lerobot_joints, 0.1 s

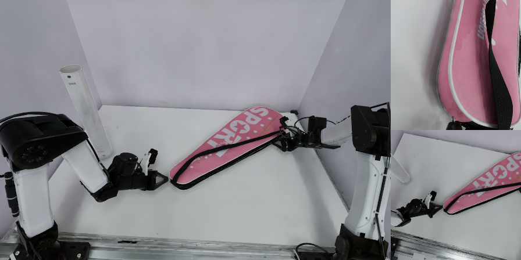R joints -9 127 70 11 -33 -30, 518 -382 20, 65 46 -61, -57 82 0, 65. L joints -39 110 24 54 17 -35, 270 122 25, 44 -74 -51, -42 -67 61, 0. Camera -174 7 670, 75 1 -66, 3 -100 2
{"right_j1.pos": -8.7, "right_j2.pos": 127.0, "right_j3.pos": 69.7, "right_j4.pos": 10.8, "right_j5.pos": -32.8, "right_j6.pos": -29.9, "right_grip.pos": 70, "left_j1.pos": -39.0, "left_j2.pos": 109.7, "left_j3.pos": 23.6, "left_j4.pos": 53.9, "left_j5.pos": 17.2, "left_j6.pos": -34.6, "left_grip.pos": 0}

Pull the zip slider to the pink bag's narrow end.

{"right_j1.pos": -8.2, "right_j2.pos": 128.2, "right_j3.pos": 70.0, "right_j4.pos": 12.4, "right_j5.pos": -33.6, "right_j6.pos": -28.7, "right_grip.pos": 71, "left_j1.pos": -38.9, "left_j2.pos": 109.6, "left_j3.pos": 23.1, "left_j4.pos": 53.6, "left_j5.pos": 17.3, "left_j6.pos": -34.5, "left_grip.pos": 0}
